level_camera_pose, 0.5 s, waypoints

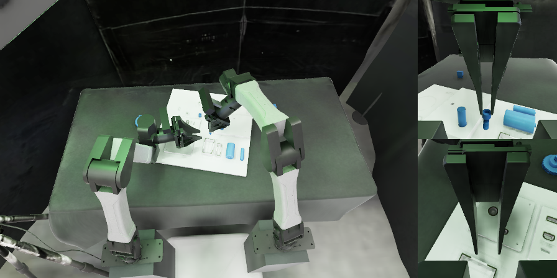R -5 783 511, -69 71 -16, -23 0 97, 9. L -57 804 498, 97 3 23, 23 0 -97, 27. Camera 889, -2 86 51, 100 2 0
R499696378431571484477500597009 L486701374597503523523500403027

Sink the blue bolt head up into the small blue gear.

R499696377432571483477501597002 L496701376597503522522501403026
